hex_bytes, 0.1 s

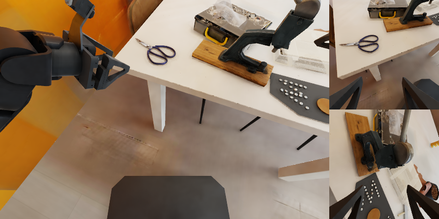R 339 167 284, -5 69 72, 63 -54 56, 68. L -110 237 264, 59 56 58, 69 2 -72, 64. Base. Camera 383, 0 87 50, 100 0 0

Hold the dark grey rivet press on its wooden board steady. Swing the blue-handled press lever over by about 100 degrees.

8AA84D7F275D8738165CE8548348967D180B84C5BD800800800
